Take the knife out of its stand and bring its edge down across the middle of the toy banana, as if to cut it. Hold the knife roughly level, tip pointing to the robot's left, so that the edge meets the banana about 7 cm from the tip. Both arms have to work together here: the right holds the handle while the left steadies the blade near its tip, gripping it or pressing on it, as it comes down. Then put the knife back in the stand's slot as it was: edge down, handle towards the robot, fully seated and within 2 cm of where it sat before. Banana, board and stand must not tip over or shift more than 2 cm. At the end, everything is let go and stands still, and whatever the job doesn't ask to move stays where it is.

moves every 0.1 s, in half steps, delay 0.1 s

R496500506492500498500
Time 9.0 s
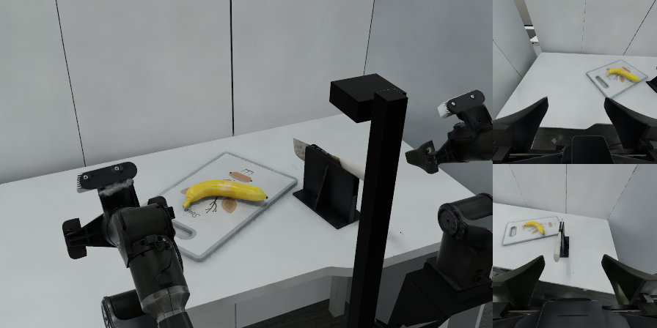C531 R586641499456547577584491554100 L447644445464557574589497546100

R491500513482498499500
R480500527468498494487
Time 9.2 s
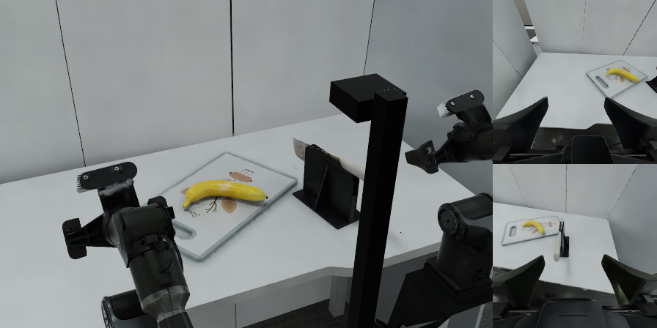C531 R586642500456549575584492554100 L447644445464557574589497546100

R470498538457498492487
R459504548453498487484
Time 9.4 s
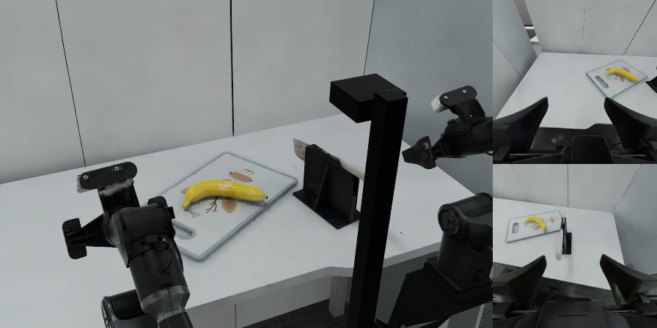C531 R584643501456557569583497556091 L447644445464557574589497546100

R447508553451500483489
R435522556453500477485
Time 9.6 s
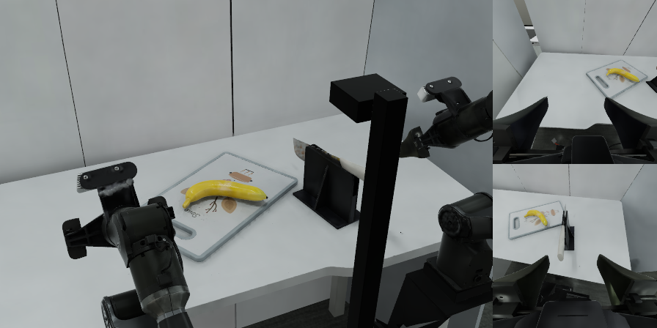C531 R581644505458569559582502557081 L447644445464557574589497546100

R423532557454502473489
R421544553462504470486
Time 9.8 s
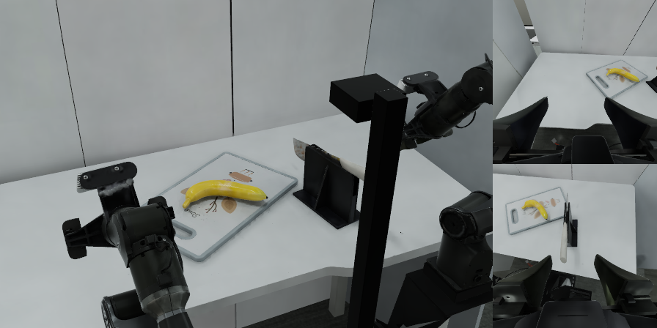C531 R575646509463580547582505557071 L447644445464557574589497546100

R418550545468502468490
R434544532477502475492
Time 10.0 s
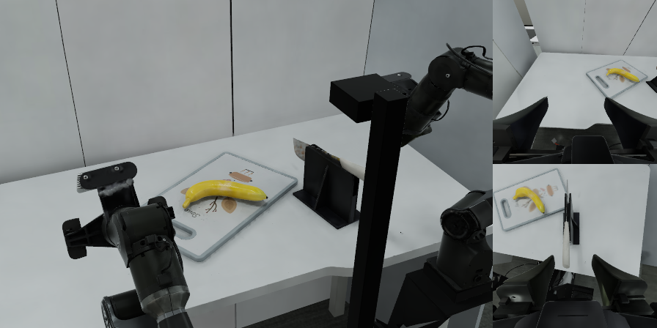C531 R569650513471589536582504556062 L447644445464557574589497546100

R451534523485502481500
R473518514493502488500
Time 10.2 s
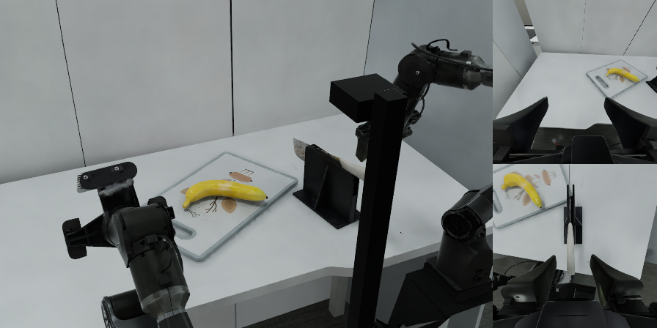C531 R563655515479593529583502556057 L447644445464557574589497546100

R485504511
R492498508
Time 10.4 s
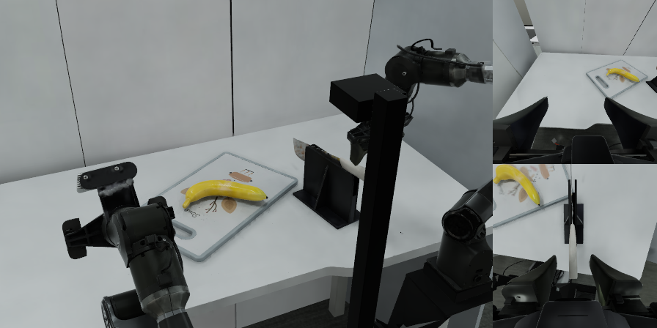C531 R561657516482595527583500556056 L447644445464557574589497546100

R496498508
R496498506
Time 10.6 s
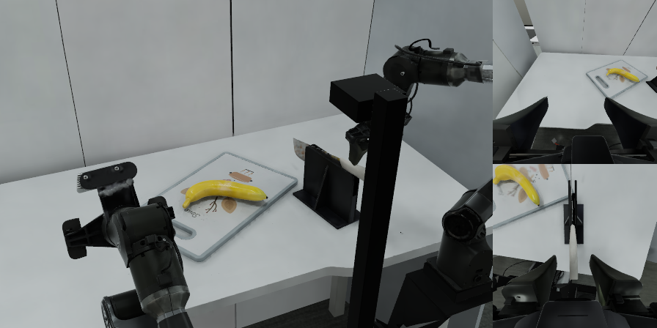C531 R561657516482595527583500555056 L447644445464557574589497546100

R496498506
R498498506
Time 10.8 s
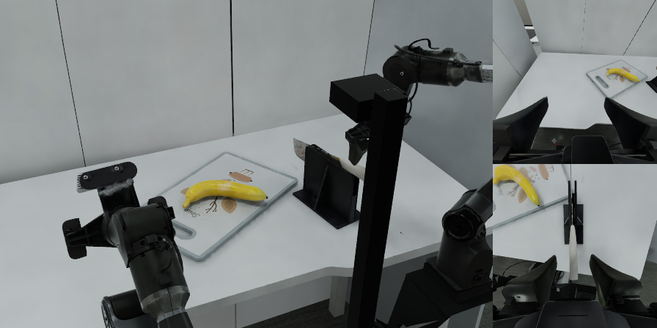C531 R561657516482595527583500555056 L447644445464557574589497546100

R498498504
hold
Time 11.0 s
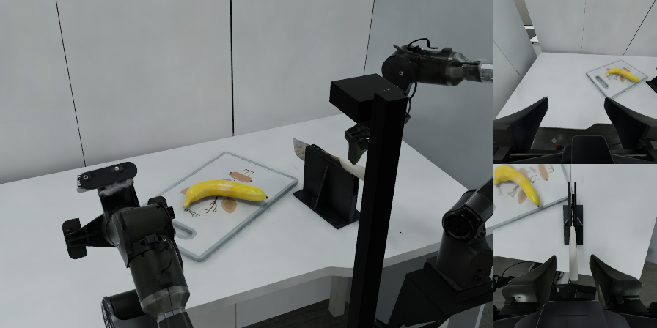C531 R561657517482595527583499555056 L447644445464557574589497546100

hold
hold
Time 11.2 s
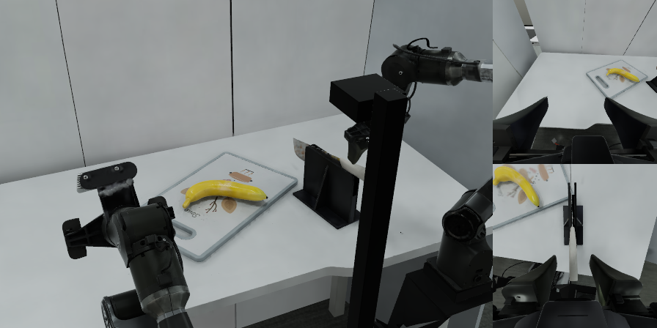C531 R560656517482595528583499555056 L447644445464557574589497546100

hold
R500516500498498500500
R500532500496498498500
R500548498496498496491
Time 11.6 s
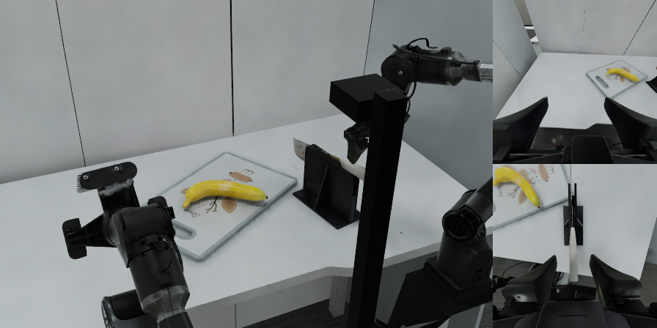C531 R560657517482594528583499555056 L447644445464557574589497546100

R502558494494498496491
R504554492494498498492
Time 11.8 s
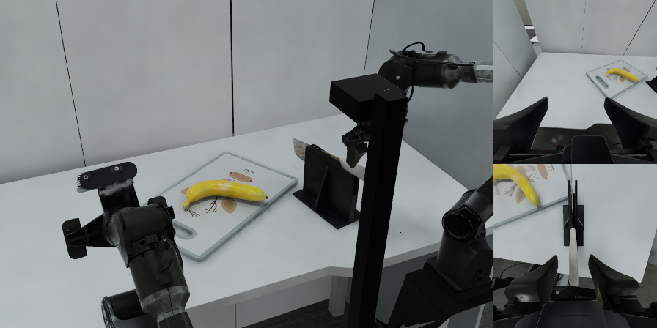C531 R560660517483595527583499556050 L447644445464557574589497546100

R504548494496500498495
R504536494496500498495
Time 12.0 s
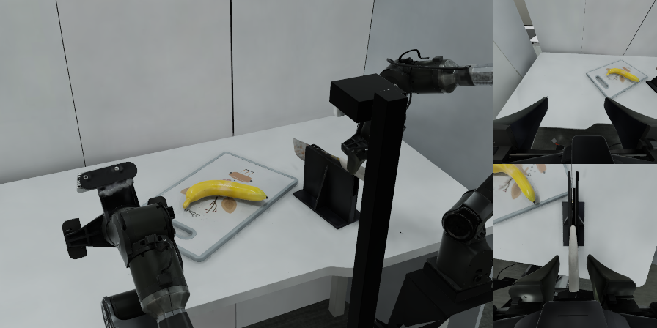C531 R560664517483595526583499556045 L447644445464557574589497546100

R504528494
R504518494498500500493
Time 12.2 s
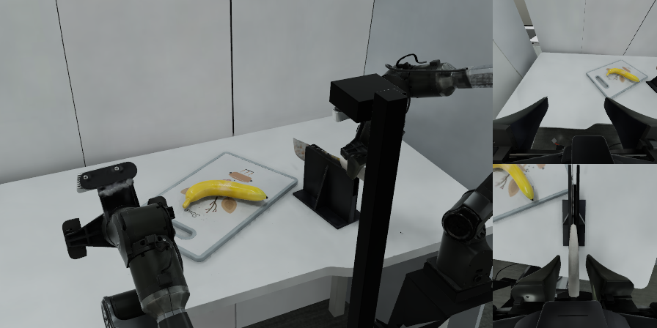C531 R560667517483595526583499556042 L447644445464557574589497546100

R506514494498500500494
R506512494
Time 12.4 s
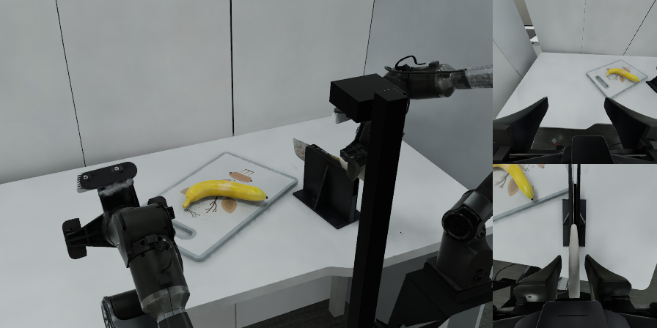C531 R559667517483595526582499557038 L447644445464557574589497546100

R506510494
R506508494
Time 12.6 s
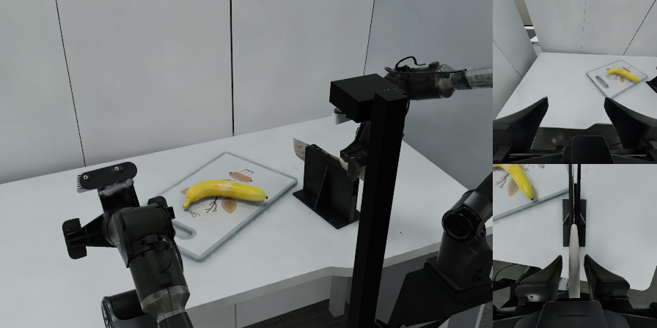C531 R559667517483595526582499557036 L447644445464557574589497546100

R506508494
R506508496498502498463
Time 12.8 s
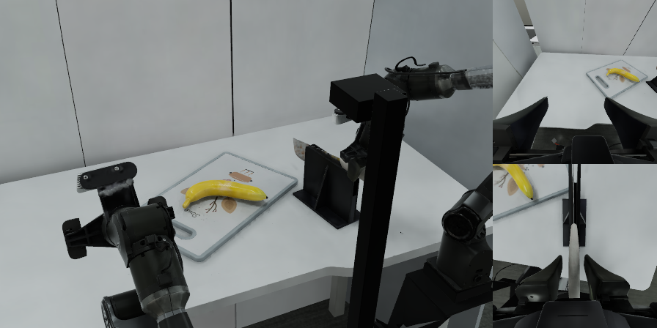C531 R560668517483595526582499557036 L447644445464557574589497546100

R504504496498500500463
R502502498498500500478
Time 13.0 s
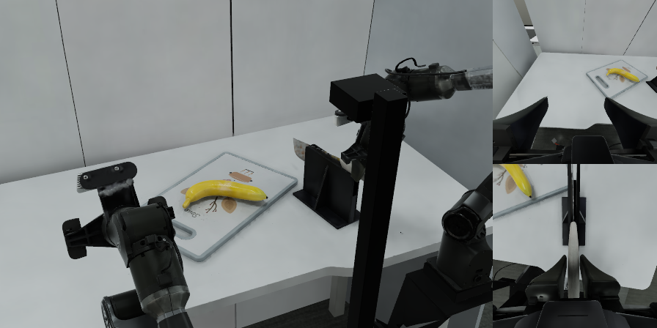C531 R560668517483595525582499557020 L447644445464557574589497546100

R502502498498500500483
R502502498500500500482
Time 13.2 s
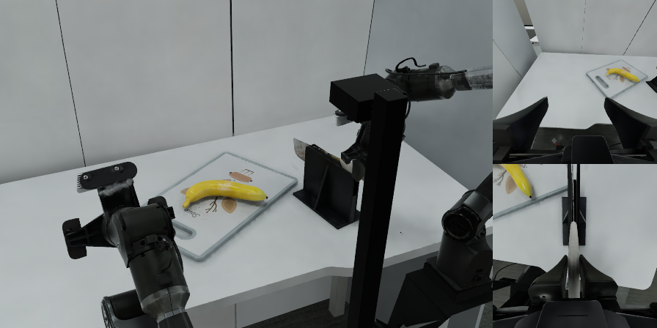C531 R560668517483595525583500556018 L447644445464557574589497546100

R502500498500500500482
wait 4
R500478500502500502490
R500454500506500504490
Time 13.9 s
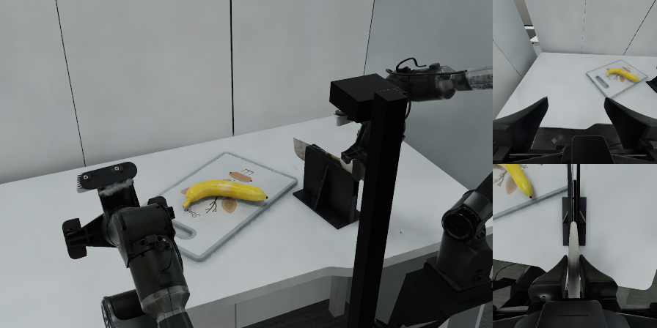C531 R560668517483595525583500556018 L447644445464557574589497546100

R500422500510500507490 L503490512496508502500
R492394506517500511490 L506478526490516505500
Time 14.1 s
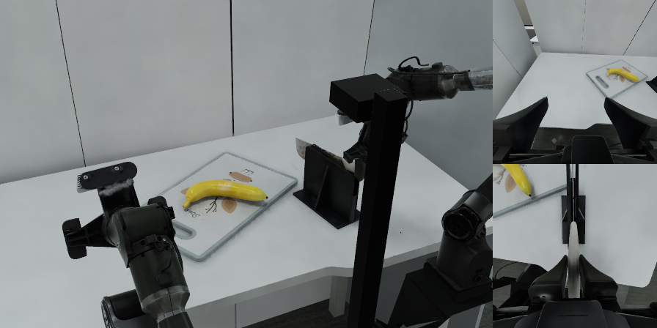C531 R561666516484595525583500556018 L447644445464557574589497545100

R479398523517488509490 L511460553484532509490
R472416536514474505490 L516446575483544513490
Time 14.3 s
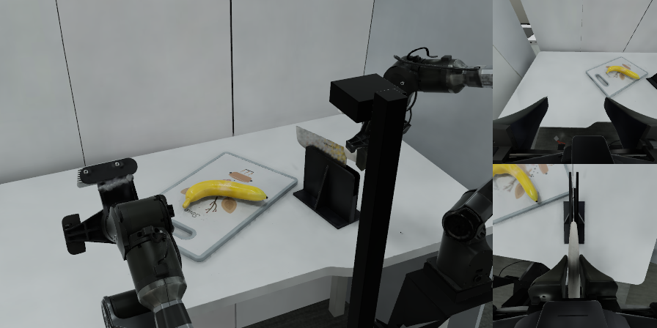C531 R561659516481594528582500557018 L447643446467560573591500542098

R459442550512456501490 L522440601483552515488
R449462559508446500490 L523444615483554515492
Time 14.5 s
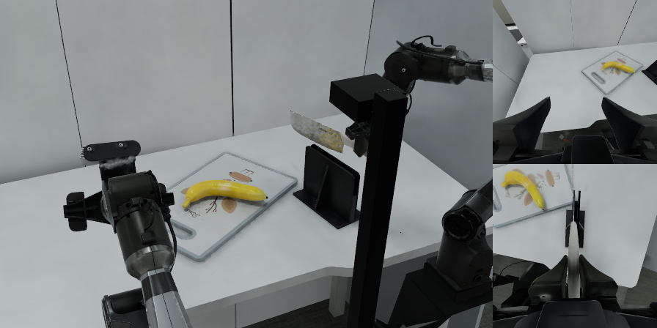C531 R559653519478593530578498563018 L449639452473564572595506530089

R442476568508438498490 L525454627485556513489
R436480572512434499490 L528466633485554513492
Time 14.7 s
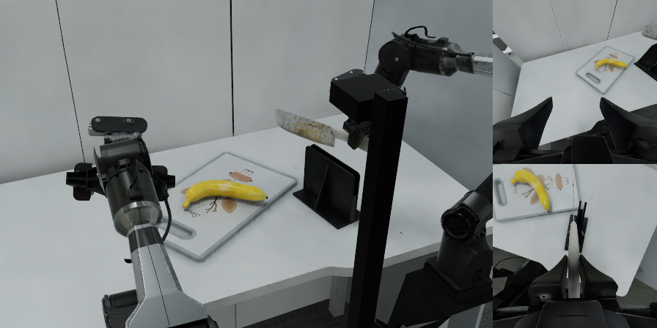C531 R555652523476593526568497574018 L451635462482568571598512514082

R434482576514432501490 L532480634487552513490
R432484578516432503490 L534492636489550513493
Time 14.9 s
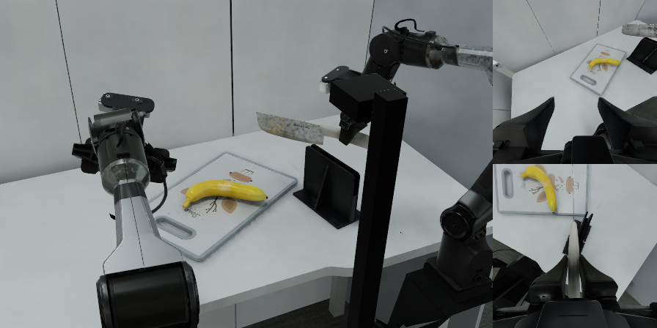C531 R551652528473594522553495585018 L453634472490572568599516498075

R433490580516432503490 L536506634493548510490
R431496580516432503490 L540516632492546508493
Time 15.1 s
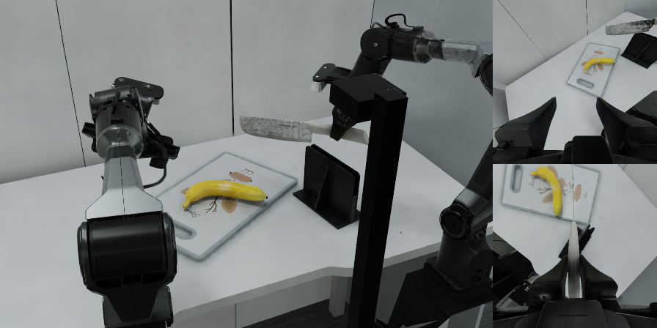C531 R546653533470594518536494593018 L455634483497576565597519483069

R433504580516432503490 L544528628494544508491
R433510580516432503490 L547536625494542508494
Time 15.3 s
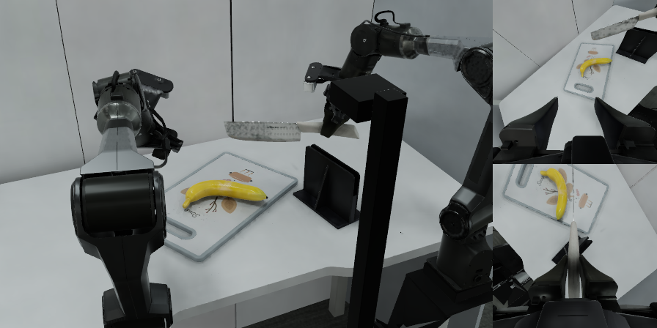C531 R541654539467593514517491598018 L458637493503579562593521469063

R434516578516434503490 L549546617496540508492
R436520576516434503490 L553552613496538506494
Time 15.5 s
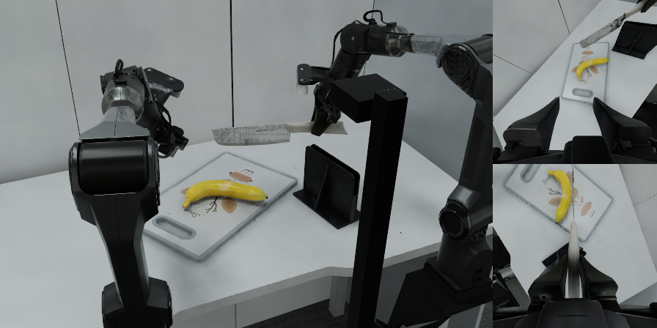C531 R536657545465593510498489599018 L462642503508581558588522457057

R438524574516432503490 L554562607496536506492
R438524572514432503490 L556568601496534506494
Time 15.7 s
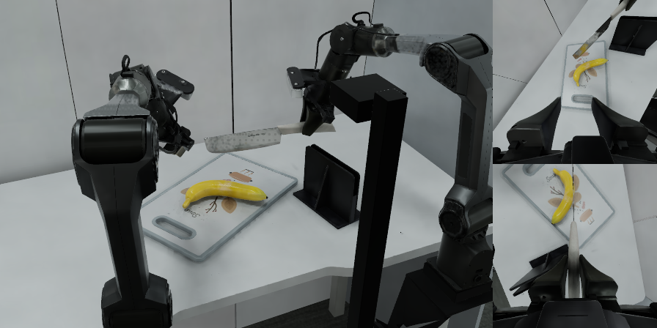C531 R531660551463593506480486597018 L466647511512583555582523447052

R440524570514434503490 L555572591498532506493
R444522567512436501490 L555572583498530504495
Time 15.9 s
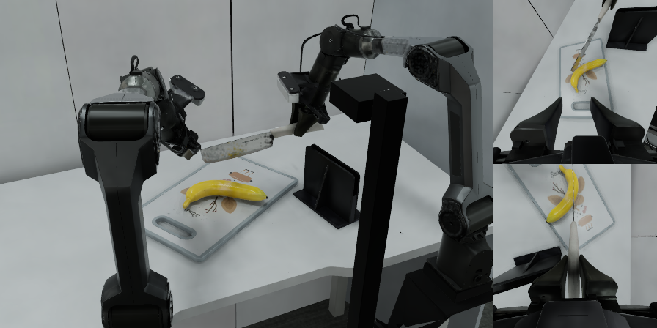C531 R526664557463593502461483591018 L471654519516585551575523438047

R455514553510448501490 L546558565500524502500
R464506540508460502490 L537542550502518502500
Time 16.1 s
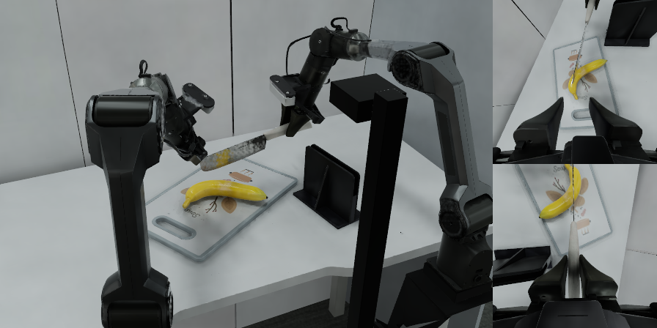C531 R521667562463593498446480582018 L475661525518586548569523432044

R477496521506476504490 L524520531504508500500
R487488513504488504490 L515504519
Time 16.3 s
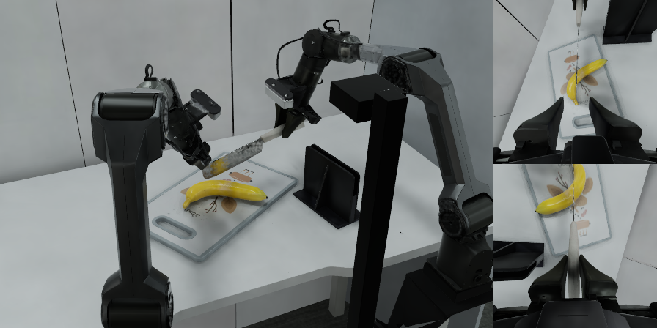C531 R519670565464593495438480576018 L477665528520587546565523428044

R490482507502496504490 L509494512
R492482506 L509492510
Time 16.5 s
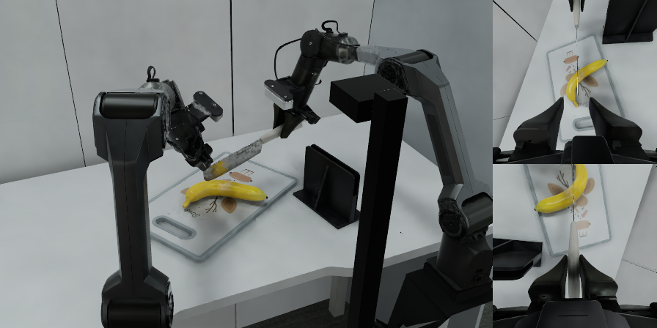C531 R518670565464593495436479574018 L478666528520587546564524427044

R492482504 L507492510
R492482504 L507492510
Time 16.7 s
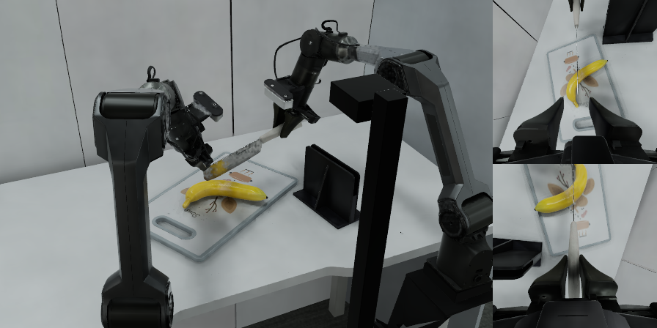C531 R518670565464593495436479574018 L478666528520586546565524427044

R494486504 L506494508
R496490502 L504498506
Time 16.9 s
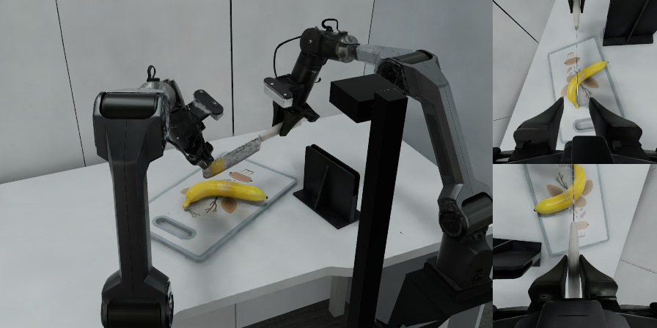C531 R518669566463593495436478574018 L478665529521586547565524428044

R500496500
hold
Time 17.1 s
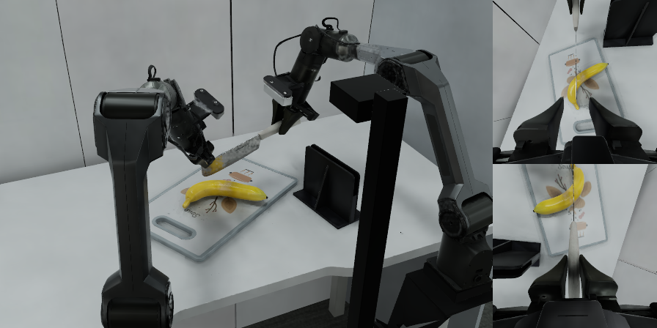C531 R517668566463593495436478574018 L478665530521585548565524428044

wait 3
L507512510500500498492
L515526519502500496492
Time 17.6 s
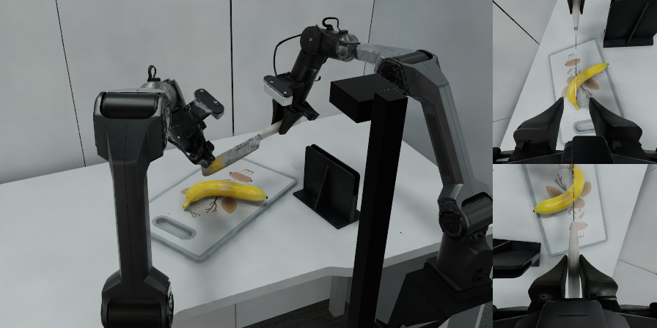C531 R517668566462593495436478574018 L479665530521585548565524428042

L520538527502500496489
L520542531502498496492
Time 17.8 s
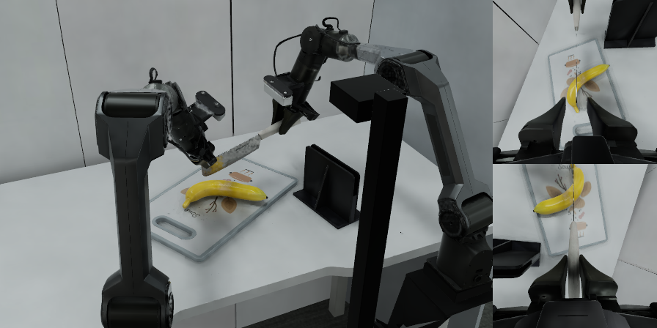C531 R517668566462593495436478574018 L480668532522585548566523429035

L516538527502498498491
L513530523502500500494
